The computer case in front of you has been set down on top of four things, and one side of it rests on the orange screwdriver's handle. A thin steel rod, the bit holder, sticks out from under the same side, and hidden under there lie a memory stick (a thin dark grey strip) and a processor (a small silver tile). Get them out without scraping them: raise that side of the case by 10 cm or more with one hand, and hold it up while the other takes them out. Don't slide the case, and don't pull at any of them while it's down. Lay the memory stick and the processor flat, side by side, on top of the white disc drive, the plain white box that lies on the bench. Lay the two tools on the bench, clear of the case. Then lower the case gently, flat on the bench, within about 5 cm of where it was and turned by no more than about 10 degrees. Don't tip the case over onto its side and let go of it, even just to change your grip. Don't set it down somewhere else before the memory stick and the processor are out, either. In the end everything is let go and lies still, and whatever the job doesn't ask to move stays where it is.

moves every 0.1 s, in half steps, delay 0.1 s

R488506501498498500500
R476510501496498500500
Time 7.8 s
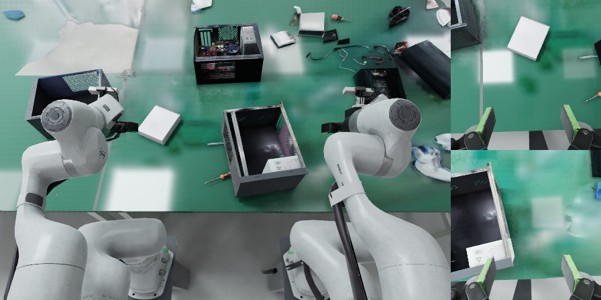C561 R594699376500588547600501498088e577652227 L411696378501587548600499499088e426653228

R446524503490496501500
R418534506484494501500
R384550508478492503494
R360558511472492505494
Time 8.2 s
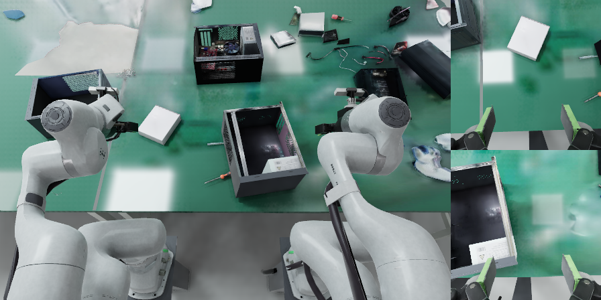C561 R586703377499591542600500502087e578649230 L411696378501587548600499499088e426653228

R348564512470490506492
R345564514468490506500
R345560516466490504500
R345556520466490504500
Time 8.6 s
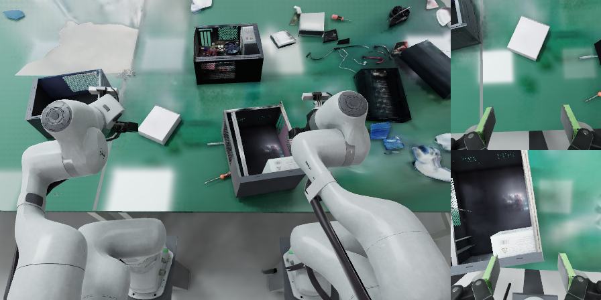C561 R564714377496596529600502509079e581641240 L411696378501587548600499499088e426653228

R343556522466490504500
R341558522466492506500
R343558524466492506495
R343560524466492506495
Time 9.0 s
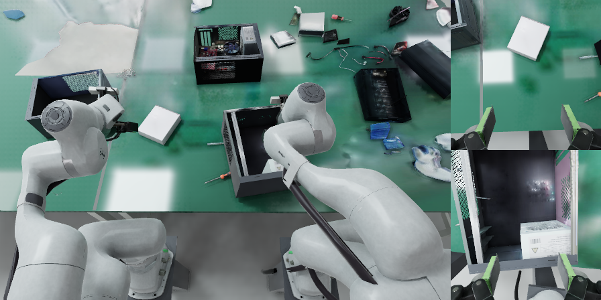C561 R542723378493599514599504515079e580632257 L411696378501587548600499499088e426653228

R351564524472494503495
R359568521476496503500
R379566518482498503500
R399562513488502505500
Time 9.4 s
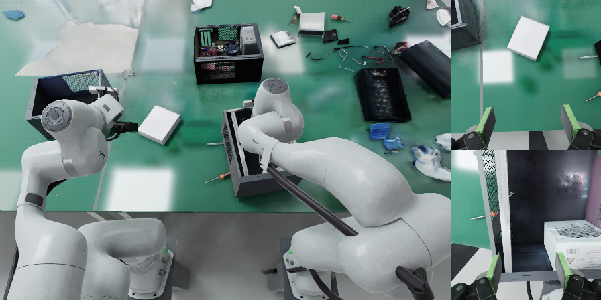C561 R523734380493600501598506520074e575627276 L411696378501587548600499499088e426653228

R425546512492504504500
R446530509496504504500
R464510506498504504500
R476498505500506504500
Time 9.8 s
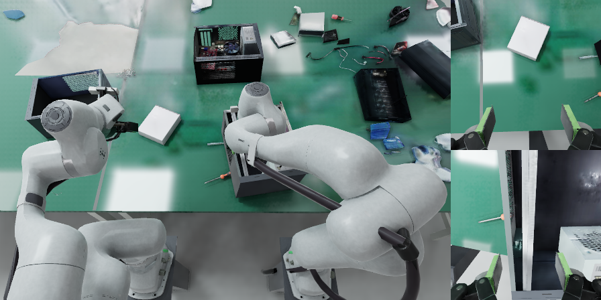C561 R515742381493600498598508521074e572626286 L411696378501587548600499499088e426653228

R482492503500506504500
R484490503500506504500
R484490501500506504500
R484490501500506504500
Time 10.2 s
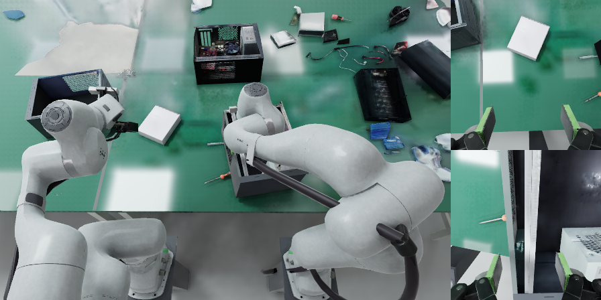C561 R515742381492600498598508520074e572626287 L411696378501587548600499499088e426653228

R486492501
R490494501
R496498500
hold
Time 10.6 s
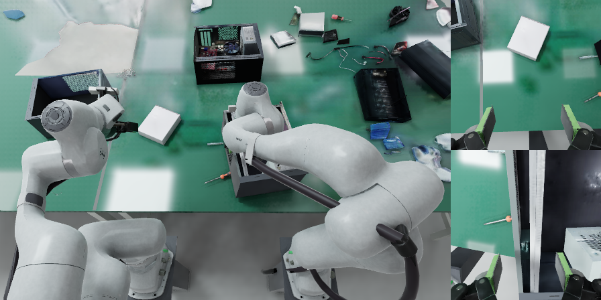C561 R513741381491600498598509518074e572626287 L411696378501587548600499499088e426653228

hold
hold
R500510500500500498494
R500520500500500498494
R498544500500500498494
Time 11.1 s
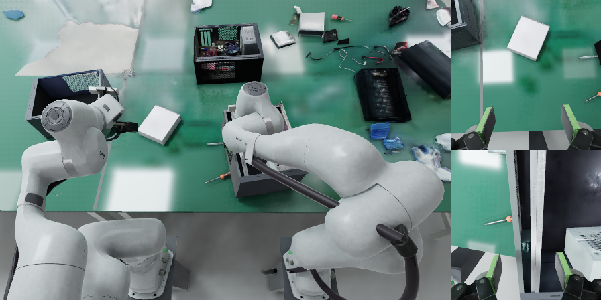C561 R512741381491600498598509518068e571626288 L411696378501587548600499499088e426653228

R496566498
R498580498
R500586496
R504570496
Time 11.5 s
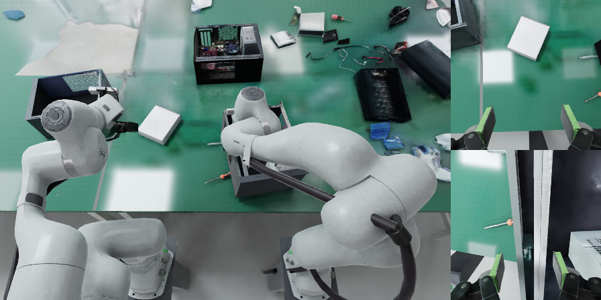C561 R511749381490600498598510517068e570626292 L411696378501587548600499499088e426653228

R506554496
R508532496
R510518495
R510508495502496498460
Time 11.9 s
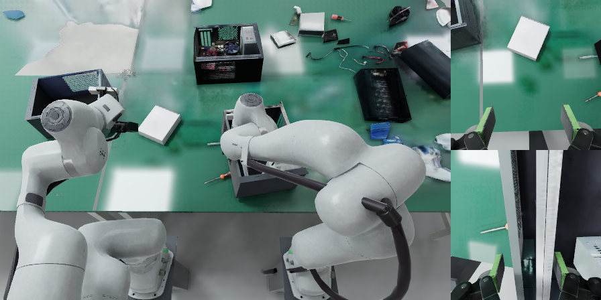C561 R510755381490599497598510517068e569627297 L411696378501587548600499499088e426653228

R510506495504496498460
R510506495504496498460
R512506493502496496460
R504506492502496498460
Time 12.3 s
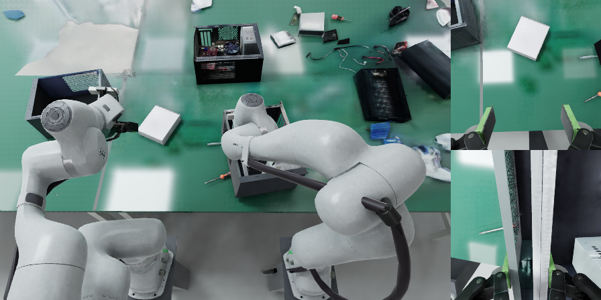C561 R511755382490599497598510516044e569627297 L411696378501587548600499499088e426653228

R504506492502496498460
R504506492502496498460
R506506492
R506506492
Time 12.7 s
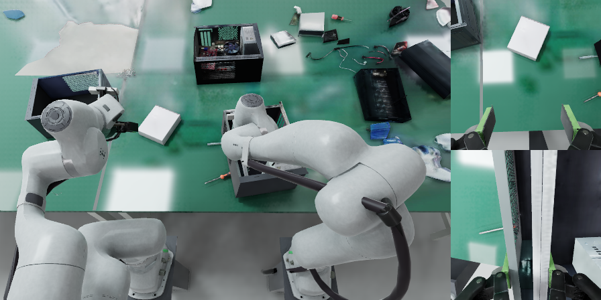C561 R511755382490599498598510517044e569627297 L411696378501587548600499499088e426653228

R506506492
R506506492
R506506492
R506506492
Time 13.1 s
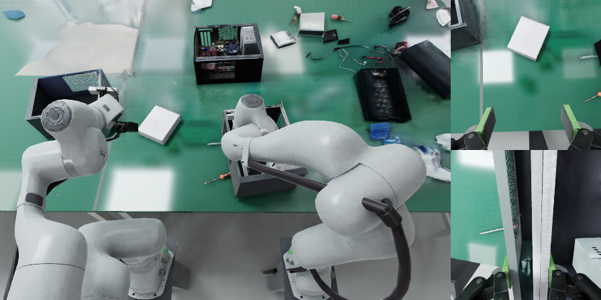C561 R511755382490599498598510517044e569627297 L411696378501587548600499499088e426653228

R506504492
R506504492
R506504492
R506504492
R506504492
R506504492
R506504492
R506504492
R506504492
R506504492
R506504492
R502496496
R500486500
R500486500
R500486500
R500486500
R500486500
R500486500
R500486500
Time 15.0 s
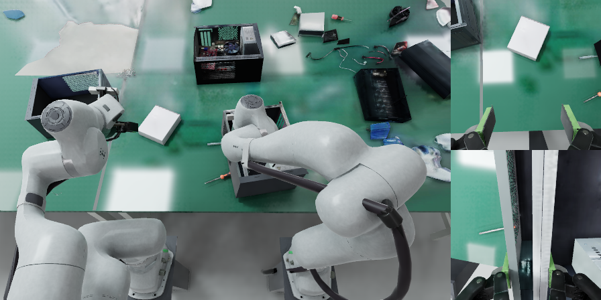C561 R511755381490600499598510518044e569627296 L411696378501587548600499499088e426653228

R500486502
R500488504
R500488506
R501488510
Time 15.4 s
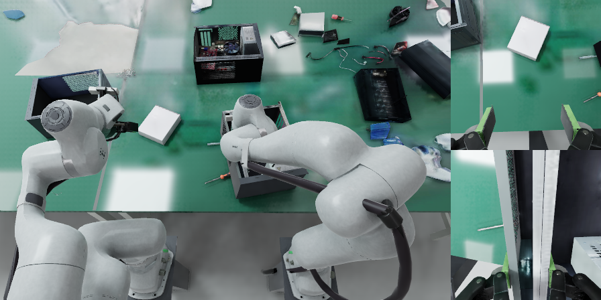C561 R511755380492600497598509520044e569627296 L411696378501587548600499499088e426653228

R501488514
R501488514
R501488514
R501488514
R501488514
R501488514
R501488512
R499490510
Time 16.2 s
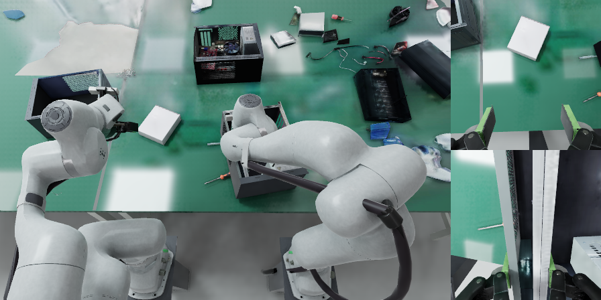C561 R511755381492600497598509519045e569627296 L411696378501587548600499499088e426653228

R496492506
R494492502
R494494500
R494494500
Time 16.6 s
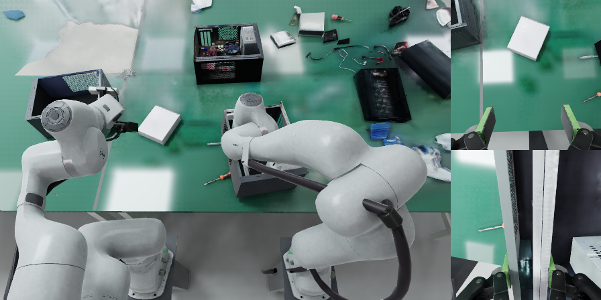C561 R512754382492600498598509518045e569627296 L411696378501587548600499499088e426653228

R494494500
R494494500
R494496500
R494496500
R494498498
R494500498
R494502496
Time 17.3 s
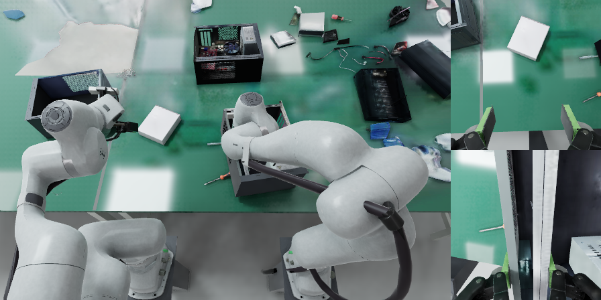C561 R511753382491600498598509518045e569626295 L411696378501587548600499499088e426653228

R494504496
R496504496
R496504498
R498504498
R498504498
R498504498
R506498500498502506490
R514492501497502510490
R520484503497502514490
R530478504497500516490
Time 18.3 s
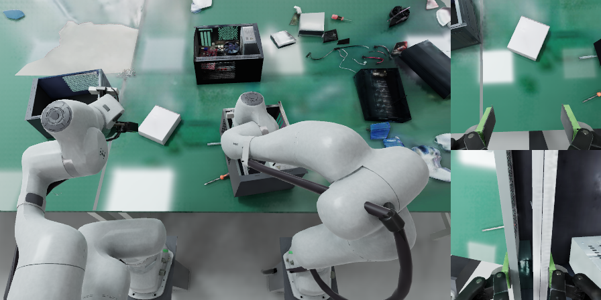C561 R511752382488599498598512517045e570626294 L411696378501587548600499499088e426653228

R540472502495500518490
R548468499495498520490
R556466497495498522490
R560464497495498524490
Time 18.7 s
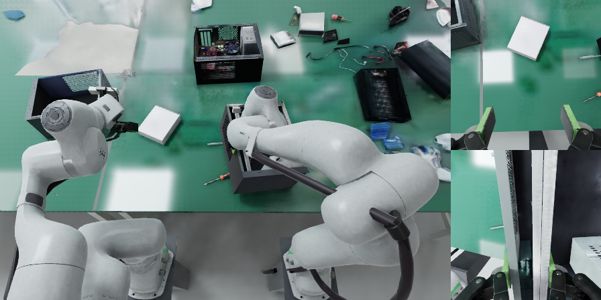C561 R514746384478597496596522516045e572626291 L411696378501587548600499499088e426653228

R564464499495498524490
R564464499495498526490
R566468499495500526490
R568470500495500526490
